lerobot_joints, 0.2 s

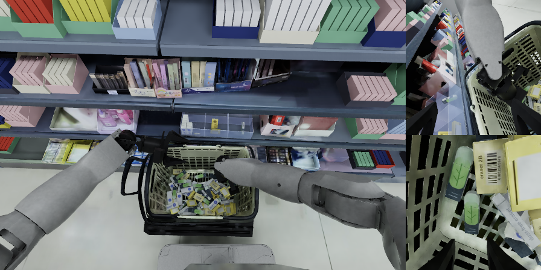R joints -40 -18 93 58 80 38 46, 483 -62 289, 10 -17 -98, -32 93 -19, 32. L joints 17 48 -44 -86 8 -50 49, 472 124 604, -8 -97 -24, -72 22 -66, 75. Torso joints -520. Base. Camera 160 61 1260, 50 0 -87, 0 -100 0
{"right_j1.pos": -40.3, "right_j2.pos": -18.1, "right_j3.pos": 93.3, "right_j4.pos": 57.8, "right_j5.pos": 80.2, "right_j6.pos": 38.1, "right_j7.pos": 45.5, "right_grip.pos": 36, "left_j1.pos": 17.0, "left_j2.pos": 47.6, "left_j3.pos": -44.0, "left_j4.pos": -86.1, "left_j5.pos": 8.1, "left_j6.pos": -50.2, "left_j7.pos": 48.9, "left_grip.pos": 83, "t1.pos": -520.0, "forward.pos": 0.0, "left.pos": 0.0, "turn_left.pos": 0.0}

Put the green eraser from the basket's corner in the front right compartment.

{"right_j1.pos": -40.1, "right_j2.pos": -17.0, "right_j3.pos": 94.1, "right_j4.pos": 54.7, "right_j5.pos": 81.4, "right_j6.pos": 37.7, "right_j7.pos": 43.1, "right_grip.pos": 38, "left_j1.pos": 17.0, "left_j2.pos": 47.6, "left_j3.pos": -44.0, "left_j4.pos": -86.1, "left_j5.pos": 8.1, "left_j6.pos": -50.2, "left_j7.pos": 48.9, "left_grip.pos": 85, "t1.pos": -520.0, "forward.pos": -0.1, "left.pos": 0.0, "turn_left.pos": 0.0}
